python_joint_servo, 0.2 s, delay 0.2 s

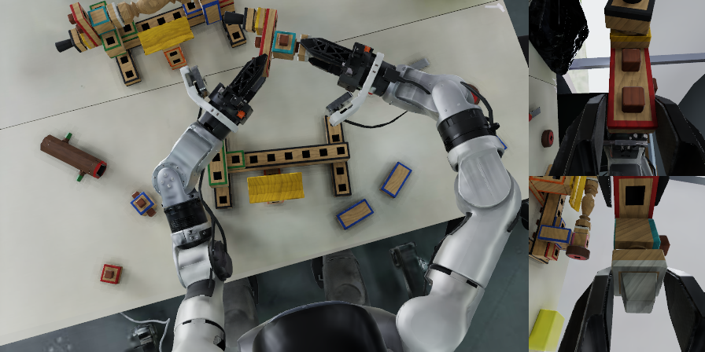R joints -89 -58 97 46 -11 -46 -34, 426 -98 212, 61 80 -2, -11 11 99, 31. L joints -55 1 23 32 -92 56 9, 423 -25 203, 61 -78 15, -10 12 99, 31. Camera 146 32 834, 16 -4 -99, -22 -98 0
right.servo_j([-1.550, -1.015, 1.695, 0.807, -0.185, -0.808, -0.587])
right.gripper.move(0.031)
left.servo_j([-0.960, 0.025, 0.399, 0.557, -1.612, 0.975, 0.149])
left.gripper.move(0.031)

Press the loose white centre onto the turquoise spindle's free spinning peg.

right.servo_j([-1.553, -0.979, 1.693, 0.826, -0.177, -0.814, -0.579])
right.gripper.move(0.000)
left.servo_j([-0.961, 0.029, 0.397, 0.559, -1.615, 0.982, 0.150])
left.gripper.move(0.000)
